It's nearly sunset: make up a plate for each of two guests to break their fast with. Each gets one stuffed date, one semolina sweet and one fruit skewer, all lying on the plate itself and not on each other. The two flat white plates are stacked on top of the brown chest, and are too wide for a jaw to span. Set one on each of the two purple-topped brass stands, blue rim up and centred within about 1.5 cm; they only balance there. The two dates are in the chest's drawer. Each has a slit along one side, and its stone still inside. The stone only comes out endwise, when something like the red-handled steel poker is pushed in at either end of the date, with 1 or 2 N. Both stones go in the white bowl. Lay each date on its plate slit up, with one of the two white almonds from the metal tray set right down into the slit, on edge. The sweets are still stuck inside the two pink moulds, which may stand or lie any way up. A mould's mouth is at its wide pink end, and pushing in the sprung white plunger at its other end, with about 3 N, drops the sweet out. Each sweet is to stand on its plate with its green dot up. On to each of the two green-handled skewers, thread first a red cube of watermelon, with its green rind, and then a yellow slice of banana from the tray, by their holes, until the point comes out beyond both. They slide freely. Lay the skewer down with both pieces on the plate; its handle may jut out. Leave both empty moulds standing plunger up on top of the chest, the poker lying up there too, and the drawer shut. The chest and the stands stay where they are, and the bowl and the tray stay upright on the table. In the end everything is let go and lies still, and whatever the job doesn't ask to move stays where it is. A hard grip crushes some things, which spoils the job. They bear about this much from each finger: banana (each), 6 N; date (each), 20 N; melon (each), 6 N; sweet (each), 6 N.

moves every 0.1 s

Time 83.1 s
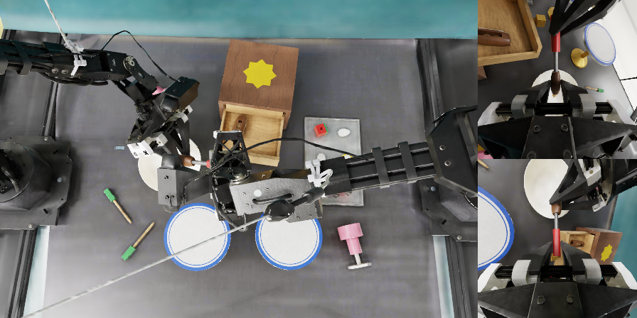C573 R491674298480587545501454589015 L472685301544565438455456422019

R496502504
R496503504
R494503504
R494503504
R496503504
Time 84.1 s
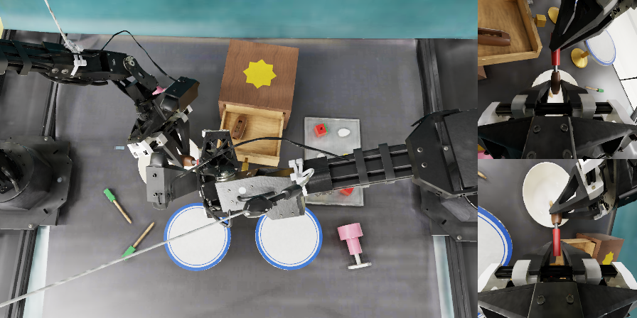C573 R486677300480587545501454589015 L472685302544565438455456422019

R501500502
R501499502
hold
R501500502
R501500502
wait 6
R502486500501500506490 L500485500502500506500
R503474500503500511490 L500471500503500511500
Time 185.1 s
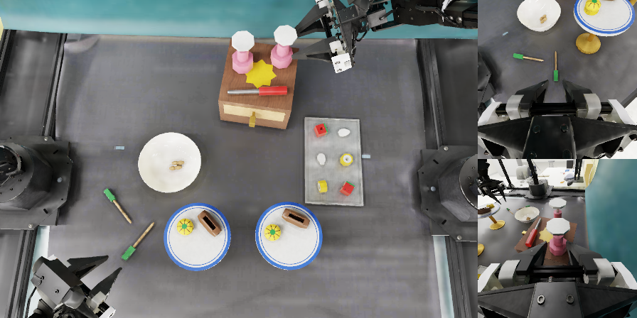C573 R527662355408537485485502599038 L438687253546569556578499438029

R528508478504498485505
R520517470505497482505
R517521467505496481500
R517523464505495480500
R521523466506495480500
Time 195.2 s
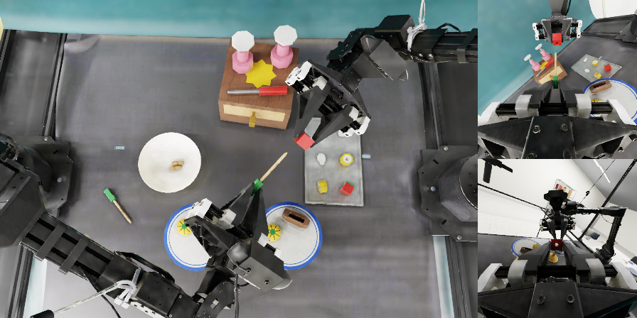C573 R526640297447497416425456549022 L507650282541527587574546451010

R498496501 L505492498500502497490
R498497500 L505492499500502497490
R498498500 L505493498
L503494499
L502494499
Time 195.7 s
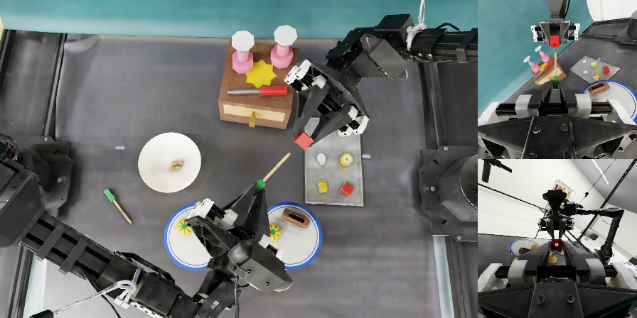C573 R525639297446496416426455549022 L508650282542526587574546450010

L502496500
L501497500
L500497500
L500497500
L500498500
hold
hold
L499498501
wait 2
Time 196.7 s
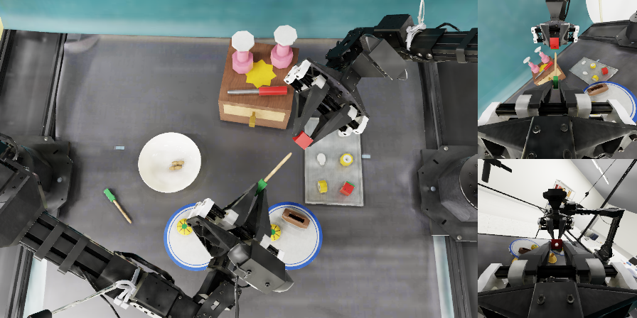C573 R525639297446496416426455549022 L509649281543526587574545450010

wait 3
R500501499
R499503497
R497503495
R496504494
R495505494
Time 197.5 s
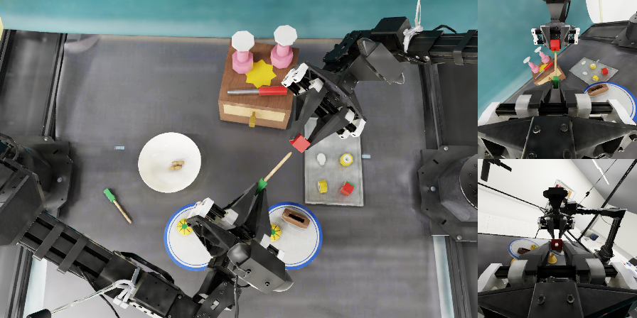C573 R524640296446496416426455549022 L509649281543526587574545450010

R497504495
R499502497
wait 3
L501498499
L501498499
L501498499
L501498500
L501498500
L501498499
L501498499
L501498499
hold
hold
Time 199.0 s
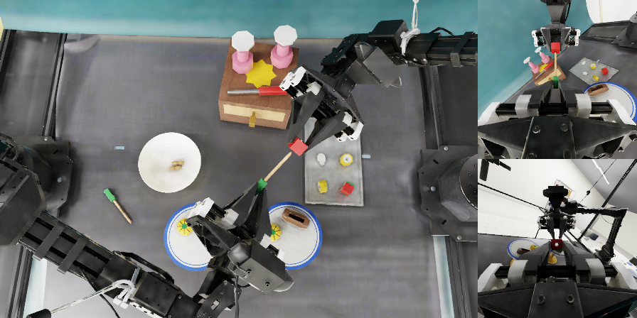C573 R523641295446496416426455549022 L509648281543526587574545450010

hold
hold
hold
hold
L501501500
L502501500
L502501501
L501502502
L501502501
L501503501
L501503501
L501502500
L501502500
L501502500
L500503500
hold
L500503501
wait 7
R499500499
R498500498
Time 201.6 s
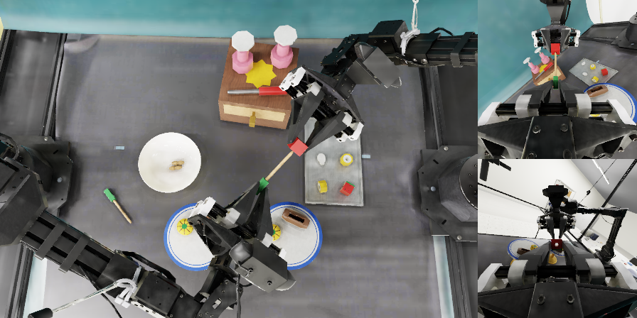C573 R523641295446496416426455549022 L509648282543526587574544450010

R498501498
R498501499
R498501499
hold
R497502498
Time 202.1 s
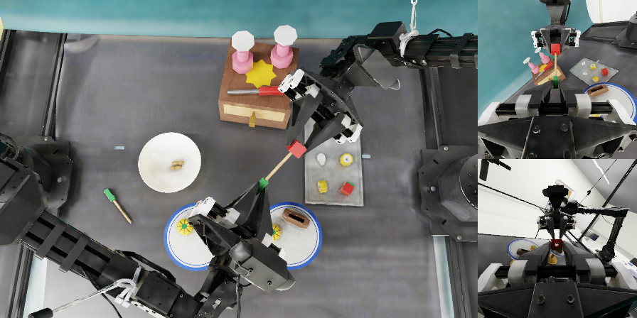C573 R522641294447496416426455549022 L509648282543526587574545450010

R495503497
R494505496
R495505497
R495505497
R494505497
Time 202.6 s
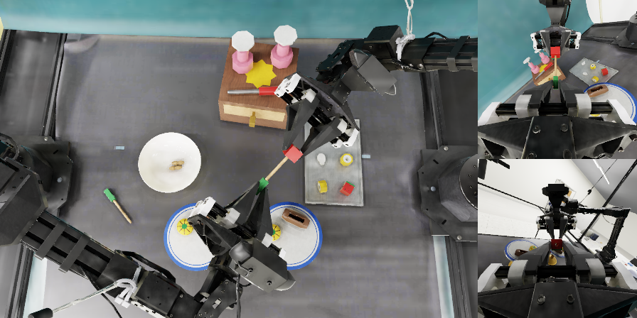C573 R521642292446496416426455549022 L509648282543526587574545450010

R493506496
R494505497
R495505497
R494505497
R493505496
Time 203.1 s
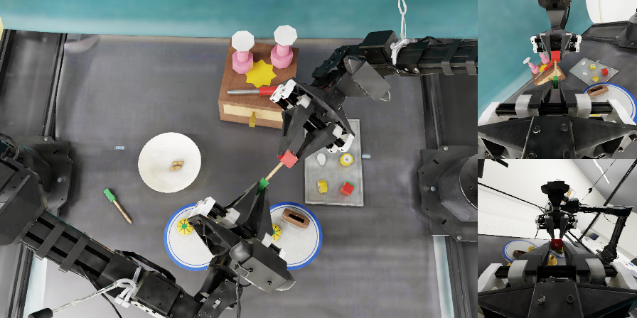C573 R519643291446496416426455550022 L509648282543526587574545450010

R494505497
R494505496
R493506496
R492506495
R494505497
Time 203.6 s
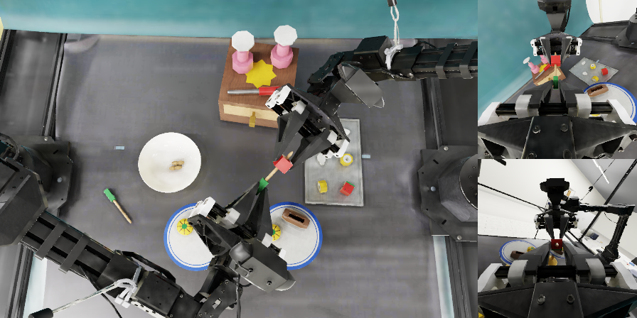C573 R517645289446496416426456550022 L509649282543526587574545450010

R494505496
R493505496
R492505495
R493504496
R495503498
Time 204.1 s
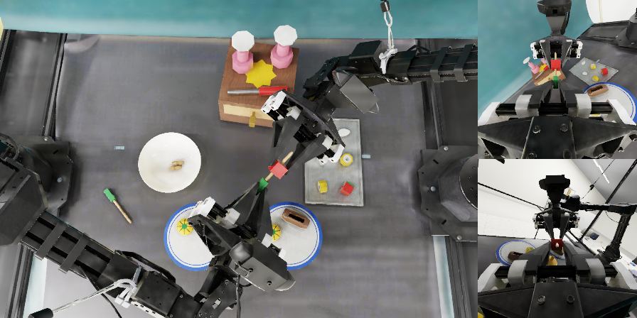C573 R515646287446496416426456550022 L509649282543526587574545450010

R497503499
R497502500
R497502500
R497501500
R498501501
R499501502
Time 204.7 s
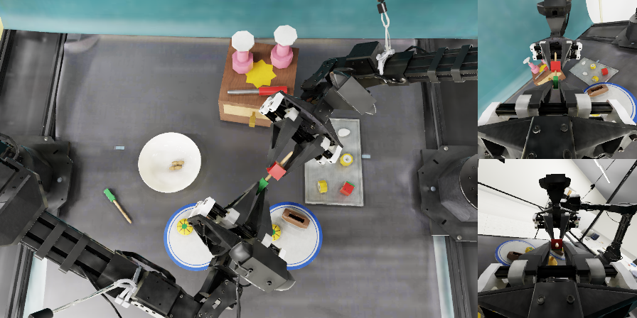C573 R514646287446496416426455549022 L509648282543526587574545450010

hold
hold
hold
R500500501501500500514
R501500500501500500514
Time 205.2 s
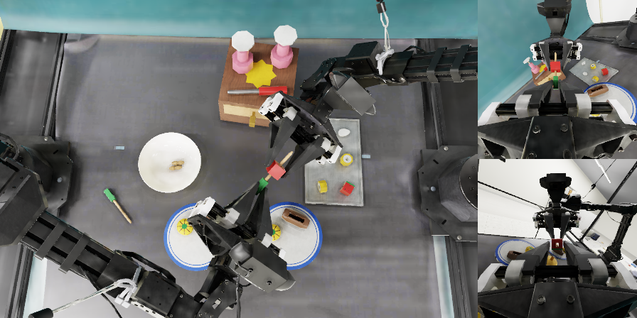C573 R514646287447497415425455549031 L509648282543526587574545450010

R500500502500501501508
R500499501
hold
hold
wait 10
R506499509
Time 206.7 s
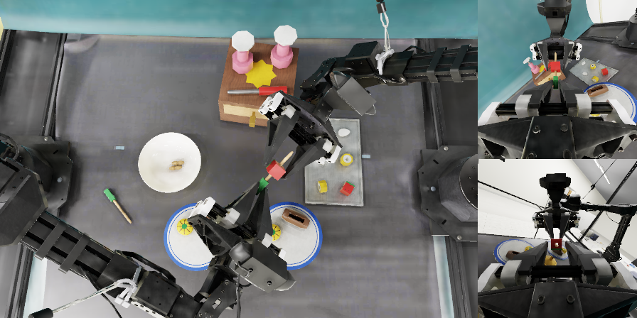C573 R514646287446496416426454549035 L509648282543526587574545450010

R512497518
R520500527501500497500
R526502530503500495500
R524503525504499495500
R522511518507499492510
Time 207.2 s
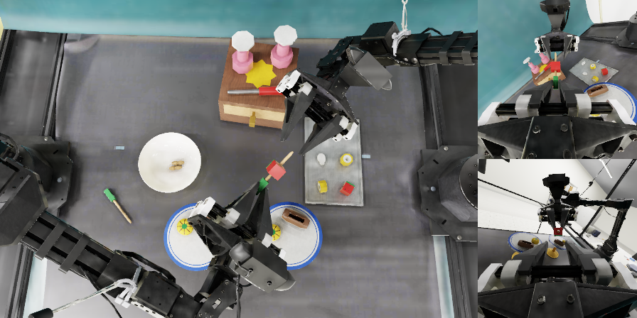C573 R523648298446501416424457548037 L509648282543526587574545450010

R521522511510498487510
R523528510512498485506
R524530510513498484500
R526530512513499484500
R528530513513499484500
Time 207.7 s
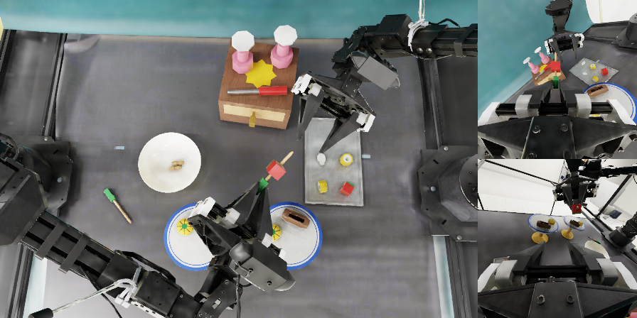C573 R533660302452526416414469540044 L509648282543526587574545450010

R530529515513499484500
R531528515513498484500
R521518510509499489500
R522517511509499490500
R526519513511498488500
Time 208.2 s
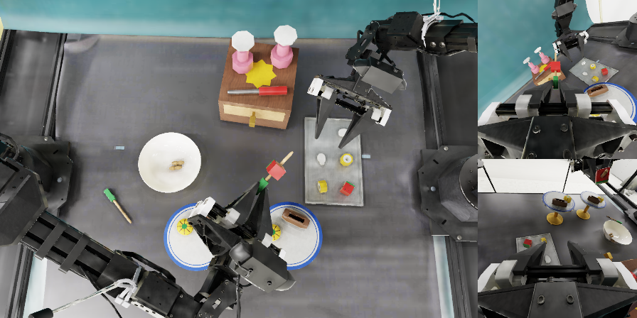C573 R544671308461547421408481534044 L509648282543526587574545450010

R522515511509499490500
R524516512509499489500
R527517514510499488500
R523514513509499490500
R522514510507499491500
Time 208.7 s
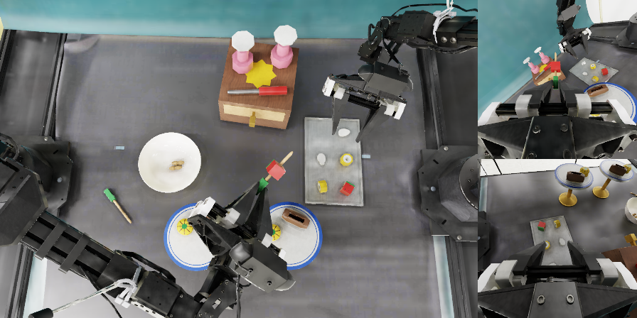C573 R555678313471562427405492531044 L509648282543526587574545450010

R519513508507499492500
R519513507506499493500
R516511506506500494500
R513509505505500495500
R507507502504500497500
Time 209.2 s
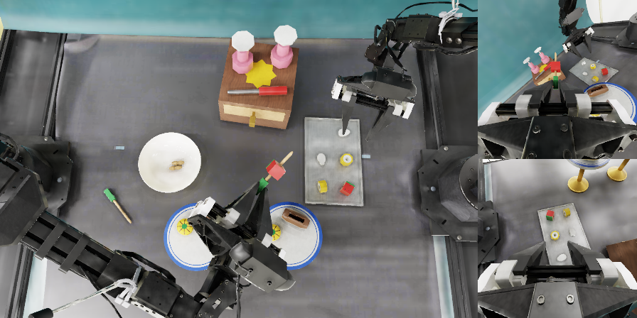C573 R561682315478569431405499530044 L509648282543526587574545450010

R503507498
R501508495
R500507495
R499507494
R499507494
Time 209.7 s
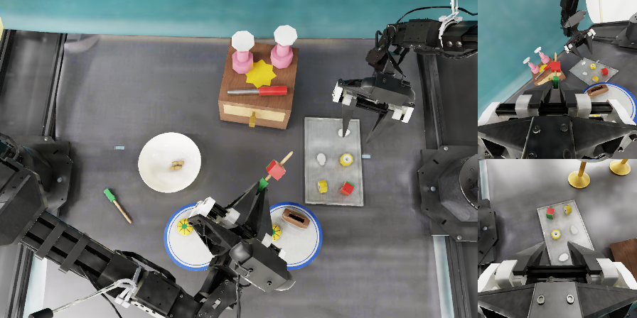C573 R561685314477571433405499532044 L509648282543526587574545450010

R500506495
R500504496
R500503497
R500503497
R500502497
R500502497
R500502498
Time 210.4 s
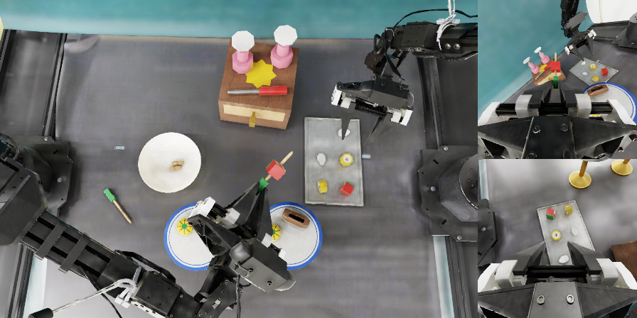C573 R561686313478571433405499531044 L509648282543526587574545450010

hold
hold
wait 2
R498507494500495499500
R497514489500491499500
R495516488500489499500
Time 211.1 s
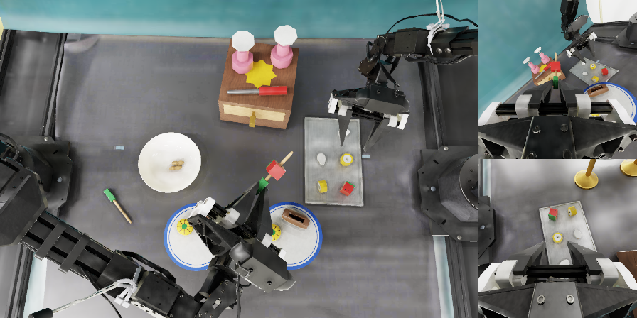C573 R561689310484570431403501524044 L509648282543526587574545450010

R495513491500491500500
R496507497501495500500
R496506499
R496506499
R496506498
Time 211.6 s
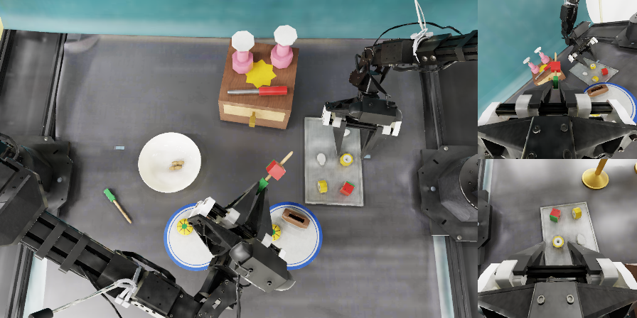C573 R560693307489571430402501518044 L509648282543526587574545450010

R497505497
R498506495
R499506495
R500504496
R499502498
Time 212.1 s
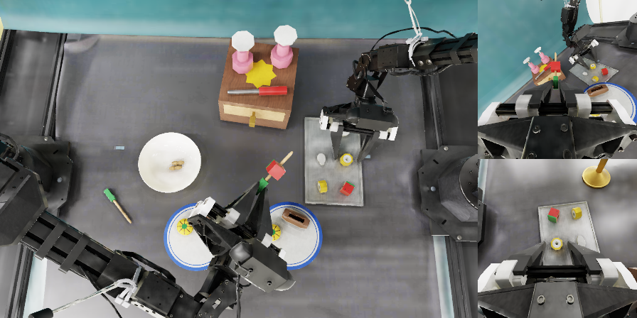C573 R559695306488571431402501517044 L509648282543526587574545450010

hold
hold
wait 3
R501500500500500500477
R500500500500500501477
R500499500500500501488
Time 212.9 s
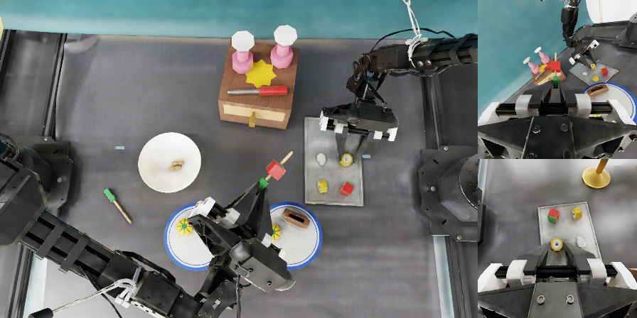C573 R559696306488571431402500517024 L509648282543526587574545450010

hold
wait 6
R500489501
R499478502
R493466495495501504500
R484460491491501507500
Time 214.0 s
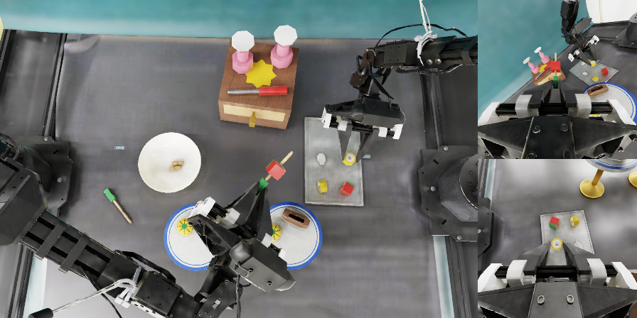C573 R558688304486568428402498518024 L509648282543526587574545450010

R476462490488502511500
R471466490486502514500
R470468490485503515500
R470468491485503515500
R472469491484502514500
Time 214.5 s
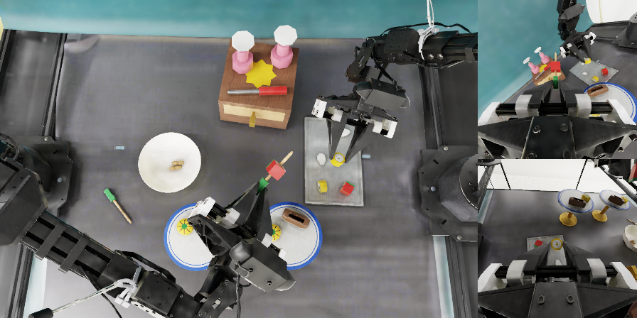C573 R548673299470547417405483524024 L509648282543526587574545450010

R473468493484501514500
R475466495484501515500
R476465496484502515500
R478465498483502514500
R479464500484502514500
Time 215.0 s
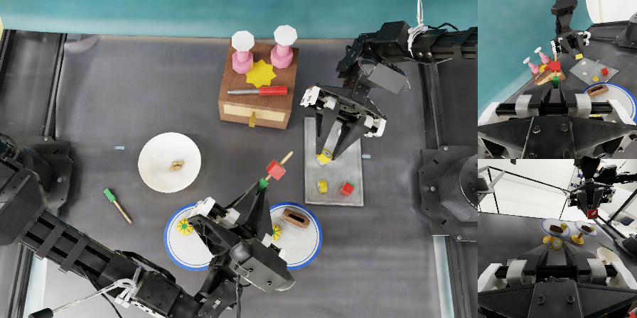C573 R538659297460518410411469533024 L509648282543526587574545450010

R481463502484501515500
R483463503484501515500
R486463505484501515500
R490476504490501510500
R494489503495500505500
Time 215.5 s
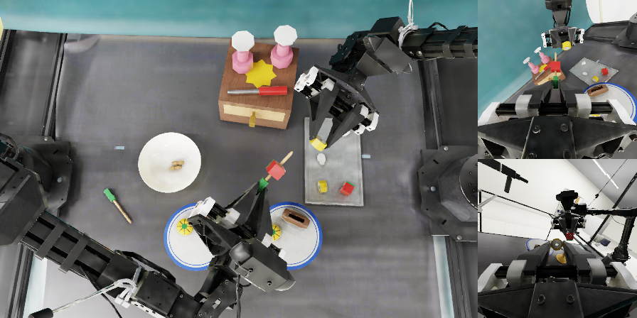C573 R533645299457492410419460543024 L509648282543526587574545450010

R496496502
R497498501
R497499501
R497499501
R498500500
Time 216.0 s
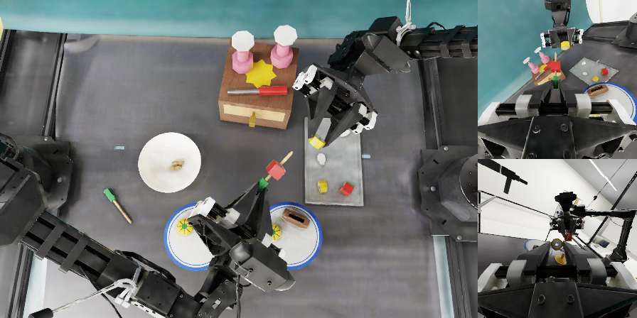C573 R533645299457490410419459543024 L509648282543526587574545450010

R498499500
hold
hold
hold
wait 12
R499496499494504497500
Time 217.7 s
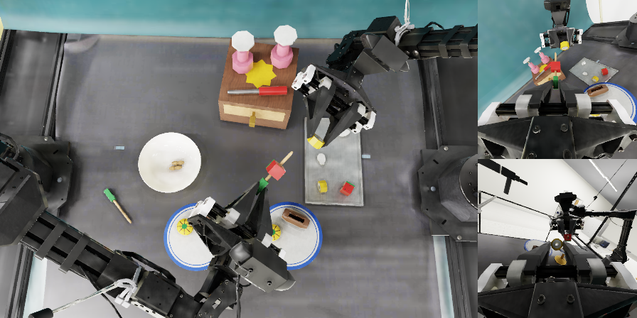C573 R532644299457489410419460544024 L509648282543526587574545450010

R498490498489507495500
R498489498486509494500
R498488499486510494500
R499488499486510494500
R499488500486510494500
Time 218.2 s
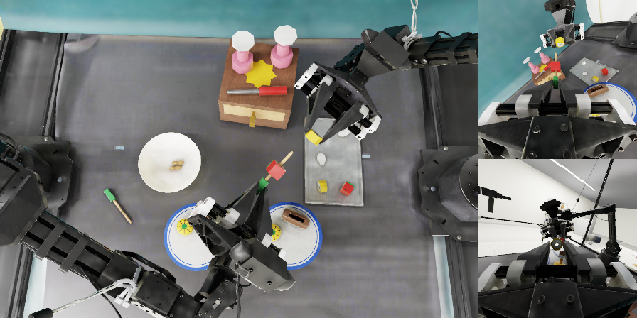C573 R530640300444476421423479561024 L509648282543526587574545450010

R499489501486509494500
R499491501486509494500
R497495498486509494500
R494497496486509495500
R494500494491506497500
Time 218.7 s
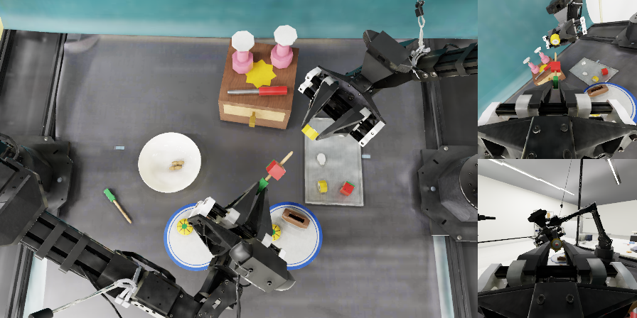C573 R528637300432465435431499573024 L509648282543526587574545450010

R495502492496503498500
R496504492
R497506493
R497506493
R497507494
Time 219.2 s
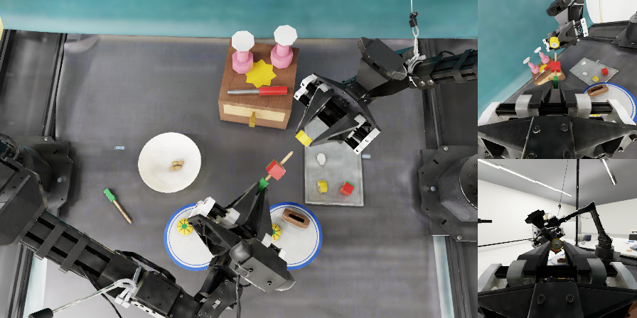C573 R526638298431464437432501573024 L509648282543526587574545450010

R499505496
R500505497
R501504498
R501504498
R501504499
R501504498
R501503499
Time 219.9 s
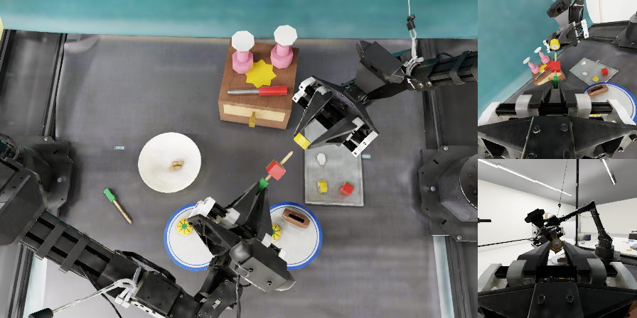C573 R525638297431465437433502574024 L509648282543526587574545450010

R501502498
hold
hold
hold
hold
R498502500
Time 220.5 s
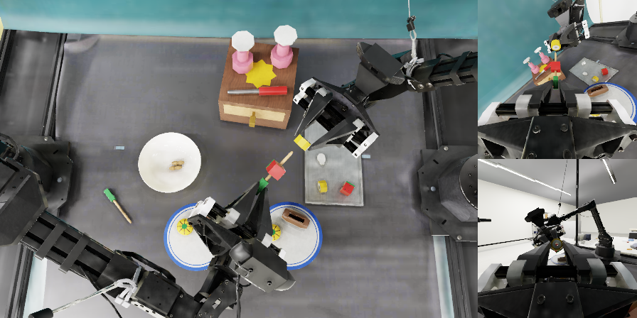C573 R525639297430465437433502574024 L509648282543526587574545450010

R497502500
R495503498
R494502496
R494500497
R495499499
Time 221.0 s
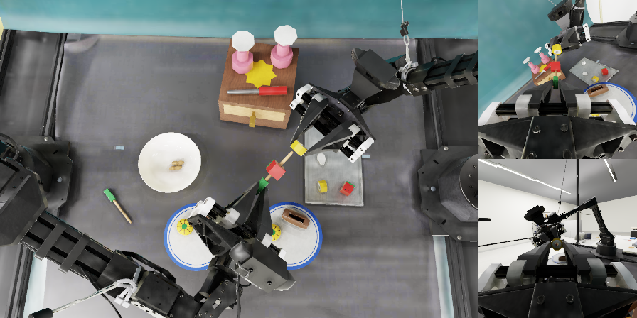C573 R524641295430465437432503573024 L509648282543526587574545450010

R497497501
R497497502
R498497502
R498497502
R498497502
R499498501
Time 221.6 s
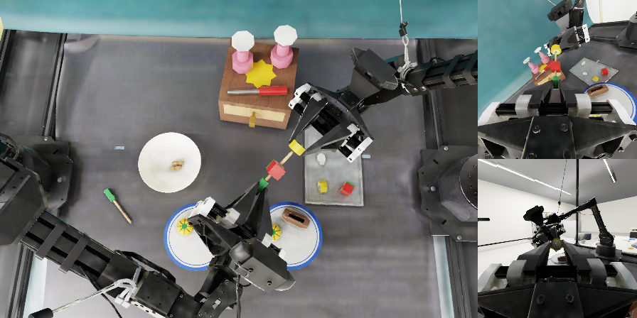C573 R523641296430465437432502574024 L509648282543526587574545450010

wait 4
L501501501
L501501502
L502500501
hold
hold
hold
R499500500
hold
R499499500
R498501499
R497500498
R497502498
R497502498501500499500
R497502498
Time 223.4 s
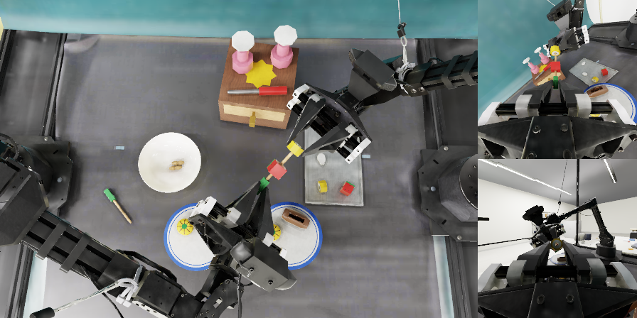C573 R523641295430465437432502574024 L510648282543526587574544450010

R496502497
R494503495
R494504495
R494505494
R493505495
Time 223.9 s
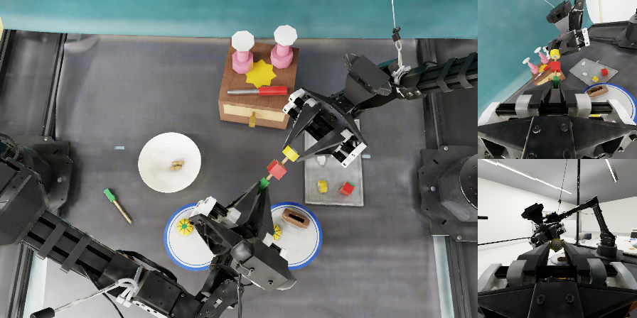C573 R521642293431466437432502573024 L510649282543526587574544450010

R493504495
R493504495
R493504495
R494504495
R495502497
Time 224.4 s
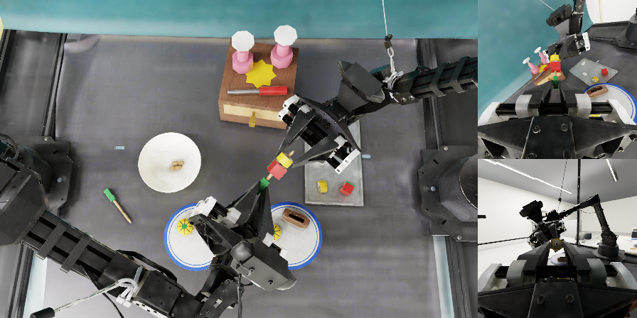C573 R518643291431466437432502573024 L510649282543526587574544450010

R497502499
R498501500
hold
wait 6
R500500501500500500514
R500501500500500500514
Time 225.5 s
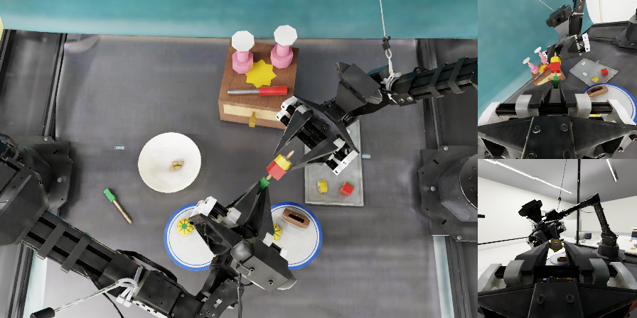C573 R518643291430466437432502574033 L510648282543526587574544450010

R500501500500500500508
hold
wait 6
R508501508
R515502516
R525506516505498500500 L502503498498502501490
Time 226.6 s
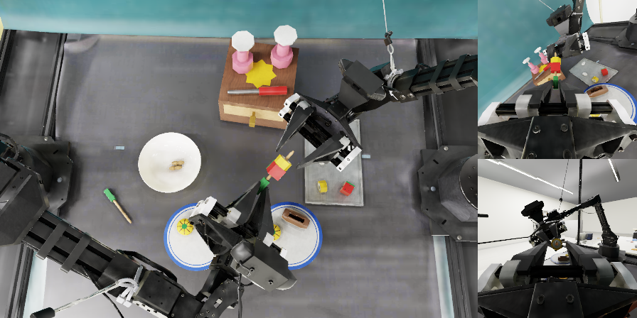C573 R520644293432466435431500572037 L510649282543526586574544450010

R532510512509495500500 L504506495495504500490
R527511494513491500506 L508511490491509500490
R519511479515489500506 L510513486487513500490
R514511471517487501500 L509511482485514500490
R512513469518486501500 L508508480484514499490
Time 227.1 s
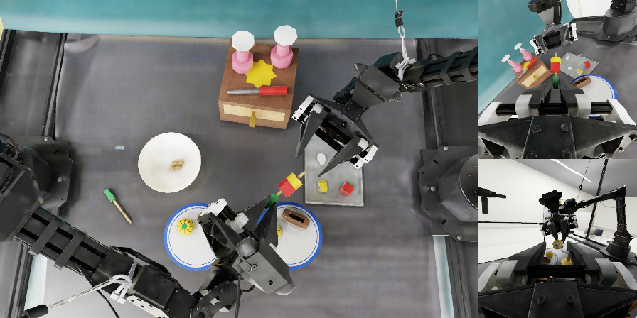C573 R529649288442481420421486560042 L514656276555540573563537432010

R511514472518487501500 L507507479483514499490
R511513475518487502500 L505506476483514499490
R511514478518487502500 L504505475483514499490
R512515479518487502500 L502504474483514499490
R512515482518487502500 L500502472483514499490
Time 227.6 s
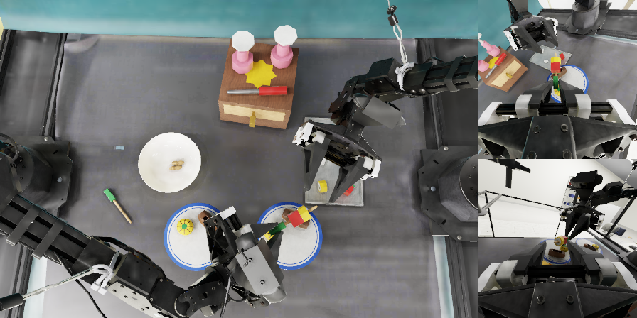C573 R534657277460504408412471537042 L517661264568555548546519413010

R512515484518488502500 L499500471483514499490
R512516486519488503500 L498508473485513499490
R513516488519487503500 L497516475486511499490
R513516491518487502500 L497520485491507499490
R512516494518488502500 L497519494495503499490
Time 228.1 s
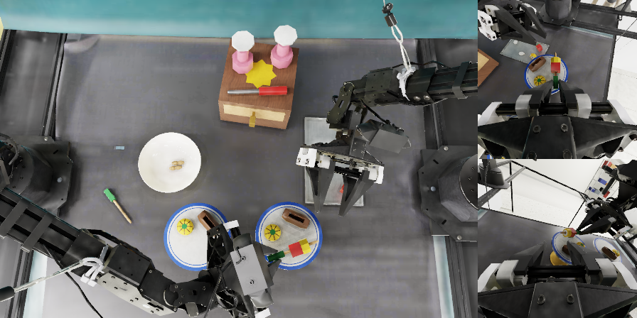C573 R540665272479529407408463509042 L517667254575561525531501405010

R512515496518488502500 L498512500
R512516498518487503500 L498508501
R512515500518487503500 L498506502
R511514503518488503500 L498506502
R510513505518488503500 L498505502
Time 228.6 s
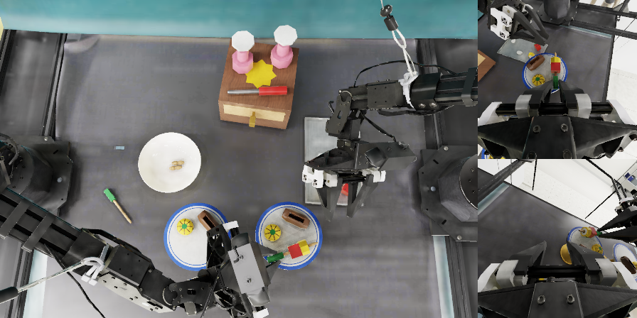C573 R546672271496553415410462480042 L516669254575561524531500405010

R510513507519488502500 L498505502
R509511509518488502500 L499504501
R509510511518488502500 L499502501
R507509513518488502500
R507508514518488502500
